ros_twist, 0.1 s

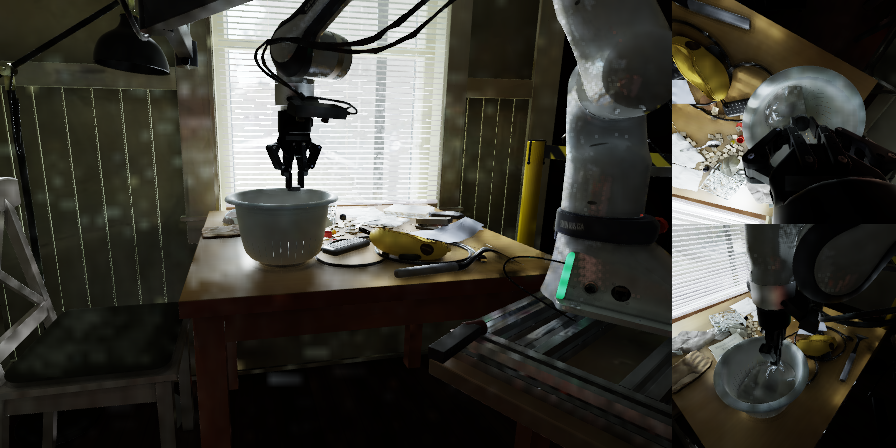R 571 192 195, -2 2 -100, 3 100 2, 30. Camera -257 727 322, 76 -61 -22, -62 -78 1

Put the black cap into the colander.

twist: {linear: {x: 0.002, y: -0.015, z: -0.252}, angular: {x: 0.00, y: 0.00, z: 0.00}}
gripper: {position: 0.000}
